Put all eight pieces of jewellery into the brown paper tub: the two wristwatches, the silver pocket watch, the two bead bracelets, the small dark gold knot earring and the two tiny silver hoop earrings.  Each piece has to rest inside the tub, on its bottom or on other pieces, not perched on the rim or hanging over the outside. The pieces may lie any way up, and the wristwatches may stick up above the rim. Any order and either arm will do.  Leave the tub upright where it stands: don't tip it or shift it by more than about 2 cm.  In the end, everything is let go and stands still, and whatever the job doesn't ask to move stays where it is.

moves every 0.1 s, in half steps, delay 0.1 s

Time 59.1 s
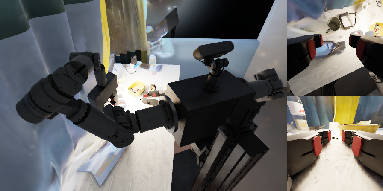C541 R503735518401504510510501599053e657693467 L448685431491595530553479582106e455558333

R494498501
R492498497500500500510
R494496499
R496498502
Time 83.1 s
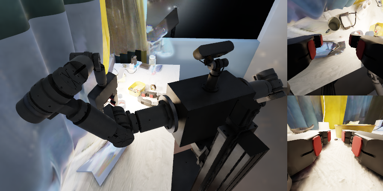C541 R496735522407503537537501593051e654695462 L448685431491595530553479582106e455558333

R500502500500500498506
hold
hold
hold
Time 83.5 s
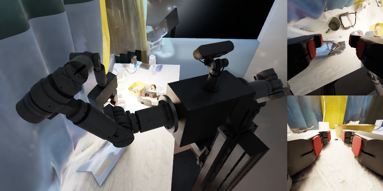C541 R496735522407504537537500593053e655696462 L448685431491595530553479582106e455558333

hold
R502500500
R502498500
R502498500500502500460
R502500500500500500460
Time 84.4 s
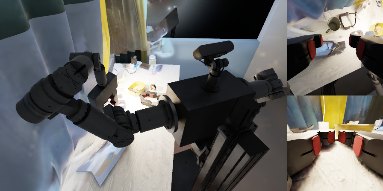C541 R496735522407504538538501593003e655696461 L448685431491595530553479582106e455558333

R500488500
R500470500
R502456500498500498498
R502452498495500491498
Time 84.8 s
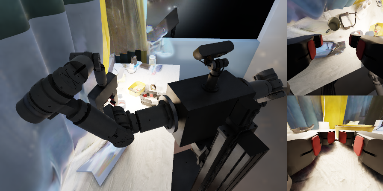C541 R496732521407506537537500593002e658696461 L448685431491595530553479582106e455558333

R502460498494500483498
R502466496490500479498
R503472494488500477498
R503474494489500475498
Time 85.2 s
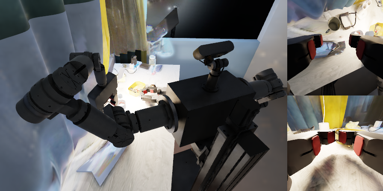C541 R497724521409519537537501593002e661699458 L448685431491595530553479582106e455558333

R503476492489500473498e421508449
R501478494490500477498e435492489
R499480494492500481498
R500486500497500490498
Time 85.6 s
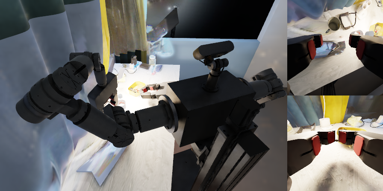C541 R497719519414538534537501593002e650700451 L448685431491595530553479582106e455558333

R500496500e501494512
Re507498509
hold
hold
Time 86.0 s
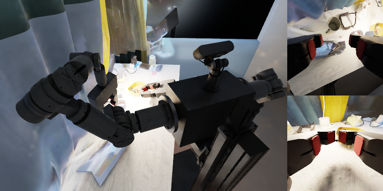C541 R498718519415541534537501593002e648698454 L448685431491595530553479582106e455558333

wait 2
R497498512498500500498
R495498524496498498498
R489496549491496493498e492446592
R482496571487496489498e484418617
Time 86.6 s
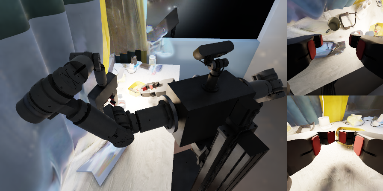C541 R496718522415543532536503593002e646694459 L448685431491595530553479582106e455558333

R483492589487496487498
R479490586485494488498
R468514559489496493498
R458534538494498495498
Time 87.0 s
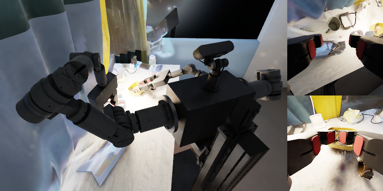C541 R492719540419553525534508594002e639677478 L448685431491595530553479582106e455558333

R464536518
R473522507
R489514505
R496500500e506498505
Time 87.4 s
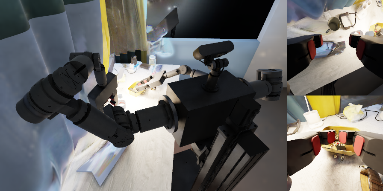C541 R487727543420555523533509594002e631670479 L448685431491595530553479582106e455558333

Re510498505
hold
hold
hold
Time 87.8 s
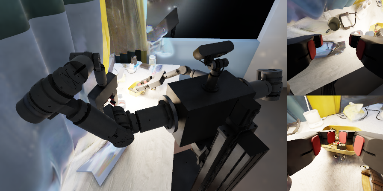C541 R486727543420555523533510594002e632670480 L448685431491595530553479582106e455558333

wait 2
R500500500500500500528
R500500500500500500528
R500498500500500500522
hold
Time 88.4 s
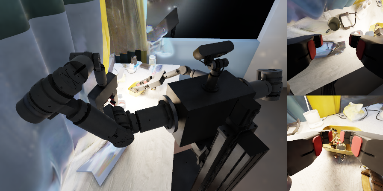C541 R486727543420555523533510594036e632670480 L448685431491595530553479582106e455558333

R502488498
R506478499500500500506
R519456494500500500523
R531438491e547494529
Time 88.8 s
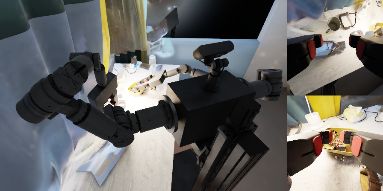C541 R488721542419555522533510594036e636671481 L448685431491595530553479582106e455558333

R540448486505504507500e566518521
R544466481507506511515
R541490472510508517540
R541514472514512522540
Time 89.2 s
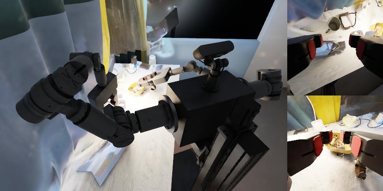C541 R496711539416546529536508593056e649679479 L448685431491595530553479582106e455558333

R540522466517514526540
R542526464517514526534
R542522464520516524518
R540518466522518524500
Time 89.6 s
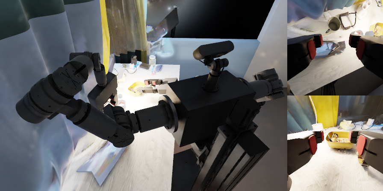C541 R503715533413528541544504590106e660696462 L448685431491595530553479582106e455558333

R529534473518520520500
R520554480510520515500
R513552495507522513500
R506550501507522509500
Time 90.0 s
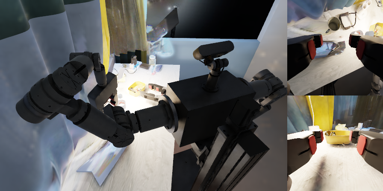C541 R509723529418511556556501583106e659706433 L448685431491595530553479582106e455558333

R504538502503516506500
R500520500502510504500
R500508500
Re505500511
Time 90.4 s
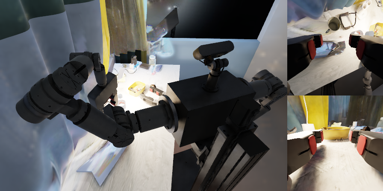C541 R509730529424506564564501577106e651705425 L448685431491595530553479582106e455558333

Re507502513
hold
hold
hold
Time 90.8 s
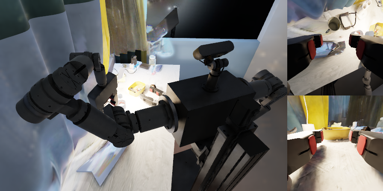C541 R509730529424506564564501576106e652705426 L448685431491595530553479582106e455558333

hold
hold
hold
hold
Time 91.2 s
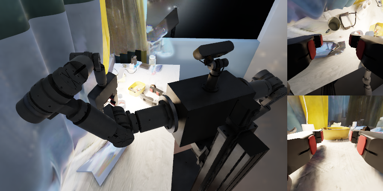C541 R509730529424506564565501576106e652705426 L448685431491595530553479582106e455558333

R491508511500500500460
R482518520500500500460
R473520527
R467520531502500500486e469482569
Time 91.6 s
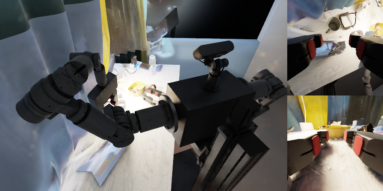C541 R506734533424507565565501576070e649704431 L448685431491595530553479582106e455558333

R471510525502500500486e475482562
R483502524500500502518
R500500500
R500500500500500500513
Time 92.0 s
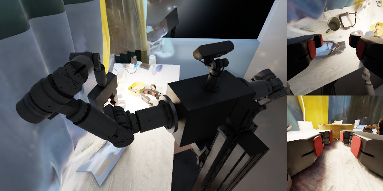C541 R502733535423505564564501577050e645702438 L448685431491595530553479582106e455558333

R506518497
R506498499
R511504495500500498515
R509498493
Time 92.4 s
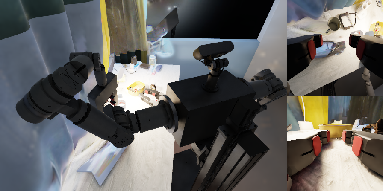C541 R503734534423506564564501577054e646703437 L448685431491595530553479582106e455558333

R504502496500500500507
R500502500500500500516
hold
R500500500500500500508
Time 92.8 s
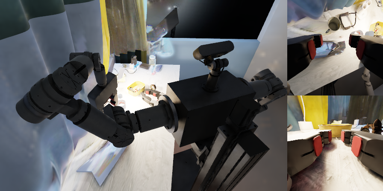C541 R504735533423506564564501577049e647703435 L448685431491595530553479582106e455558333

R500500500500500500510
hold
R500500500500500500512
R500500500500500500505
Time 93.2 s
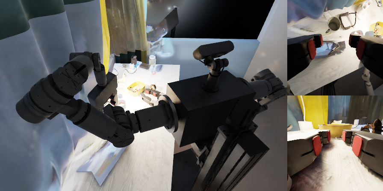C541 R504735533423506564564501577059e647703435 L448685431491595530553479582106e455558333

hold
R500500500500500500512
hold
hold
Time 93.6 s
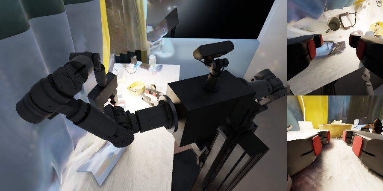C541 R504735533423506564564501577050e647703435 L448685431491595530553479582106e455558333

R500500500500500500514
hold
hold
R500500500500500500514
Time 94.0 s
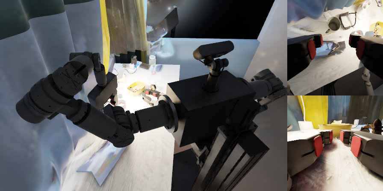C541 R504735533423506564564501577049e647703435 L448685431491595530553479582106e455558333

R500500500500500500505
hold
R500500500500500500514
R500500500500500500505
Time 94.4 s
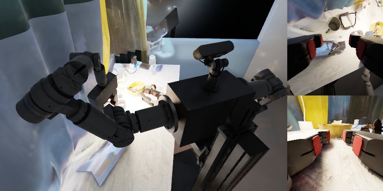C541 R504735533423506564564501577060e647703435 L448685431491595530553479582106e455558333

hold
R500500500500500500515
hold
hold
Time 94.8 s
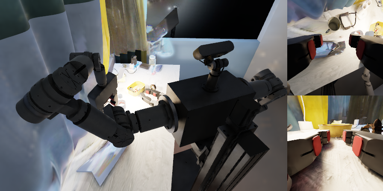C541 R504735533423506564564501577037e647703435 L448685431491595530553479582106e455558333

R500500500500500500515
hold
hold
R500500500500500500514
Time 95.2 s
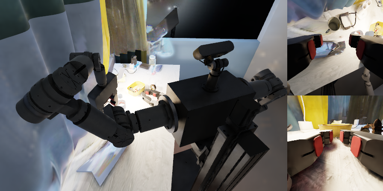C541 R504735533423506564564501577049e647703435 L448685431491595530553479582106e455558333

hold
hold
R500500500500500500516
hold
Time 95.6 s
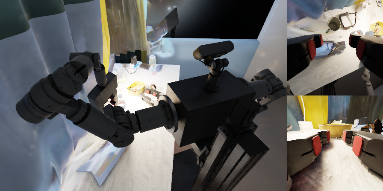C541 R504735533423506564564501577059e647703435 L448685431491595530553479582106e455558333

hold
R500502500500500500516
hold
hold
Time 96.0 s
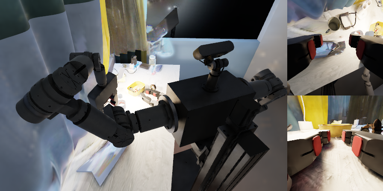C541 R504735533423506564564501577048e647703435 L448685431491595530553479582106e455558333

R502500500500500500517
hold
R500500500500500500509
R500500500500500500509
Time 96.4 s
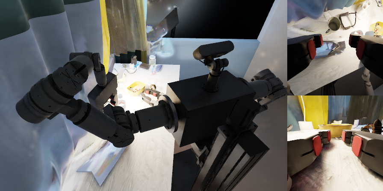C541 R504734533423506564564501577061e647703435 L448685431491595530553479582106e455558333

hold
R500500500500500500515
hold
hold
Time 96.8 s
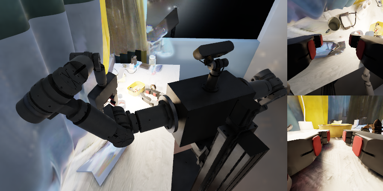C541 R504734533423506564564501577050e647703435 L448685431491595530553479582106e455558333

R500500500500500500513
hold
hold
R500500500500500500515
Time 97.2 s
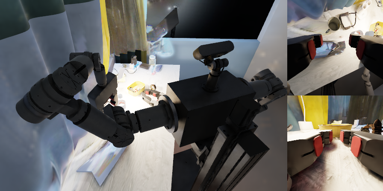C541 R504734533423506564564501577049e647703435 L448685431491595530553479582106e455558333

hold
hold
R500500500500500500515
hold
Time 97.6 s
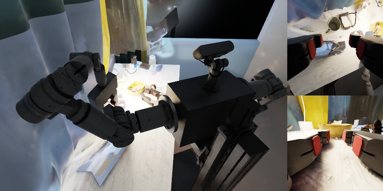C541 R504734533423506564564501577060e647703435 L448685431491595530553479582106e455558333

hold
R500500500500500500515
hold
R500500500500500500506
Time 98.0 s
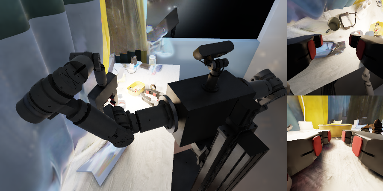C541 R504734533423506564564501577047e647703435 L448685431491595530553479582106e455558333

R500500500500500500518
hold
R500500500500500500506
R500500500500500500516
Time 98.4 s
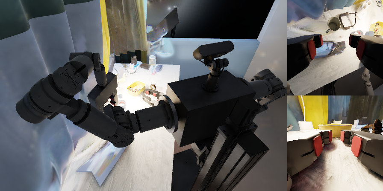C541 R504734533423506564564501577052e647703435 L448685431491595530553479582106e455558333

hold
R500500500500500500506
R500498500500500500512
hold
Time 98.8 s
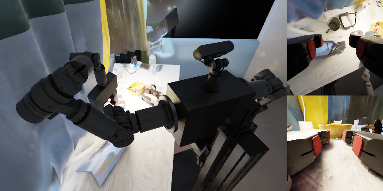C541 R504735533423506564564501577056e647703435 L448685431491595530553479582106e455558333

R500500500500500500506
R500500500500500500511
hold
R500500500500500500511
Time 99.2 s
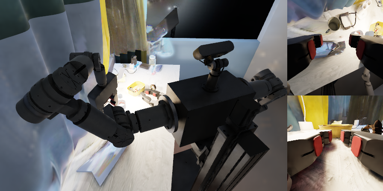C541 R504734533423506564564501577049e647703435 L448685431491595530553479582106e455558333

R500502500500500500509
hold
R500500500500500500513
R500500500500500500507
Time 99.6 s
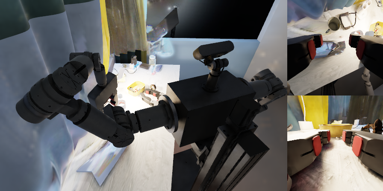C541 R504735533423506564564501577059e647703435 L448685431491595530553479582106e455558333

hold
R500500500500500500517
hold
hold
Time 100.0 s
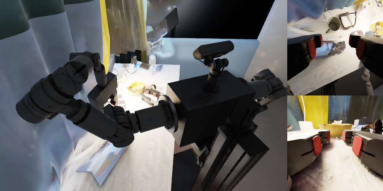C541 R504735533423506564564501577048e647703435 L448685431491595530553479582106e455558333

R500500500500500500514
hold
hold
R500500500500500500511
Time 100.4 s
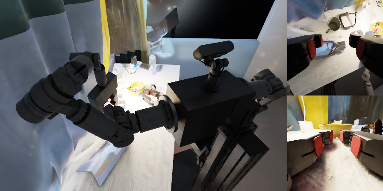C541 R504735533423506564564501577049e647703435 L448685431491595530553479582106e455558333

hold
hold
R500500500500500500519
hold
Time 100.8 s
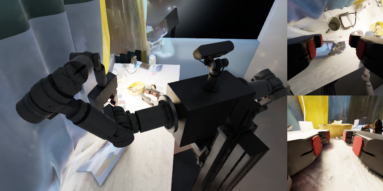C541 R504735533423506564564501577056e647703435 L448685431491595530553479582106e455558333

R500500500500500500506
R500500500500500500511
hold
R500500500500500500508
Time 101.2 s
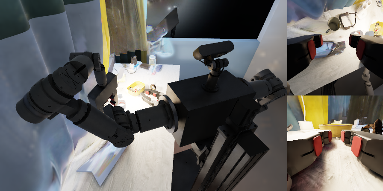C541 R504735533423506564564501577048e647703435 L448685431491595530553479582106e455558333

R500500500500500500511
hold
R500500500500500500507
R500500500500500500512
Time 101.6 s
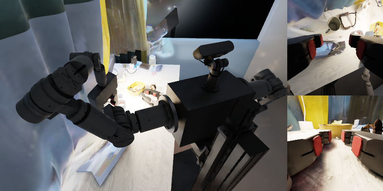C541 R504735533423506564564501577055e647703435 L448685431491595530553479582106e455558333

hold
R500500500500500500508
R500500500500500500511
hold
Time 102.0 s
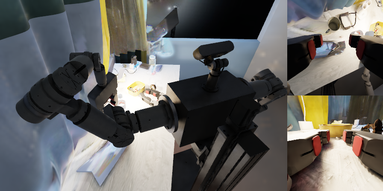C541 R504735533423506564564501577041e647703435 L448685431491595530553479582106e455558333

R500500500500500500513
hold
hold
R500500500500500500515
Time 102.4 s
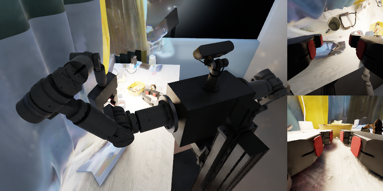C541 R504735533423506564564501577049e647703435 L448685431491595530553479582106e455558333

hold
hold
R500500500500500500515
hold
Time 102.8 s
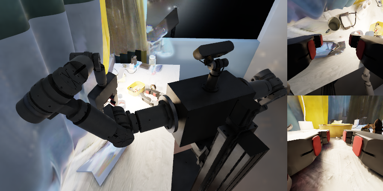C541 R504735533423506564564501577059e647703435 L448685431491595530553479582106e455558333

hold
R500500500500500500515
hold
hold
